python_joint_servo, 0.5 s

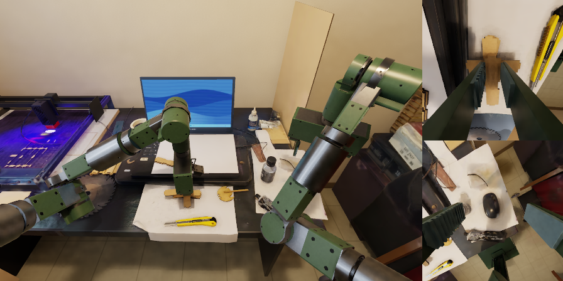R joints 153 -121 -70 -106 -66 131 -15, 545 -290 156, 23 -14 -96, -51 -86 0, 86. L joints -144 -95 154 -97 -54 118 -1, 516 75 47, -1 0 -100, -99 -12 1, 21. Torso joints 572. Base. Head 0 40. Camera 137 -1 559, 77 0 -64, -1 -100 0
right.servo_j([2.677, -2.118, -1.213, -1.855, -1.158, 2.293, -0.268])
right.gripper.move(0.086)
left.servo_j([-2.518, -1.651, 2.692, -1.697, -0.938, 2.058, -0.017])
left.gripper.move(0.021)
torso.move(0.572)
base.move(0.000, 0.000, 0.000)
head.move(0.000, 0.697)

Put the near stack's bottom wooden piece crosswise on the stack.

left.servo_j([-2.506, -1.707, 2.688, -1.634, -0.888, 2.052, 0.008])
left.gripper.move(0.014)
